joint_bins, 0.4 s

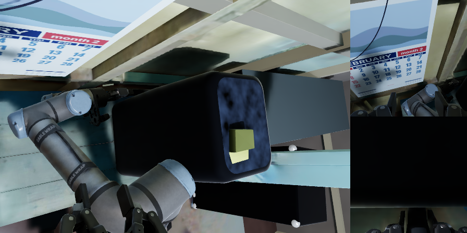R joints -66 -133 -90 -129 12 260, 647 -356 102, 21 -98 -3, -5 2 -100, 32. L joints -86 -63 -74 -85 80 9, 374 52 708, 73 -13 -67, -18 -98 -1, 54. Camera 429 209 1044, 10 -64 -76, -7 -76 64

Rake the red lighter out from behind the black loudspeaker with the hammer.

121 120 137 110 124 144 1 128 128 128 128 128 128 157
